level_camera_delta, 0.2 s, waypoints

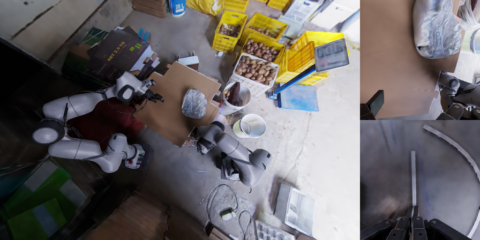R 209 1463 116, 7 100 0, 7 -1 -100, 4. L -197 862 388, 53 84 -14, 81 -54 -21, 88. Camera 1476, -3 97 26, 100 3 0

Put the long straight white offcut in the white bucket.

R498478495501500501496 L500500500500500500500
